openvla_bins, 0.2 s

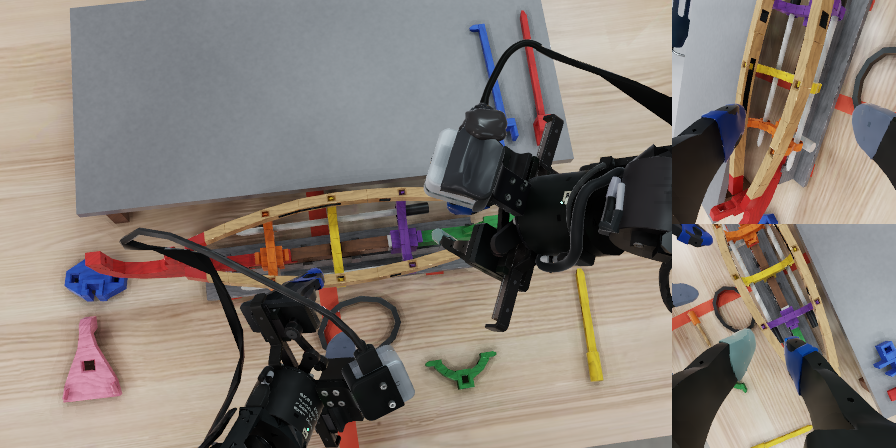R 92 -1 635, -54 4 84, 32 -92 25, 22. L -5 75 704, 30 -59 75, 35 80 49, 69. Camera 824, 0 -26 -97

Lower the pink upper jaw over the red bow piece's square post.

128 128 128 128 128 128 57 108 137 133 122 137 101 187
